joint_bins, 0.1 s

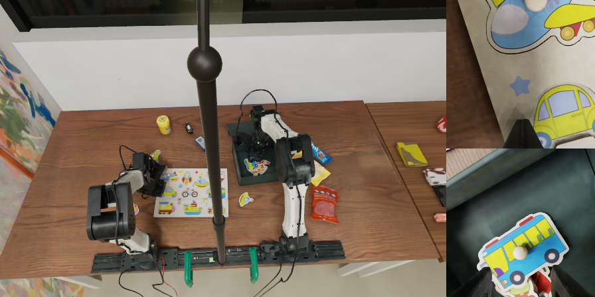R joints 10 121 95 -64 -11 -58, 391 -152 68, -4 18 -98, 92 -37 -10, 39. L joints 5 87 38 -27 11 21, 274 241 20, 25 -16 -95, -31 -95 8, 0. Camera -199 1 997, 56 -3 -82, -5 -100 0

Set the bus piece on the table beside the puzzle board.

128 128 126 130 128 129 114 128 128 128 128 128 128 0
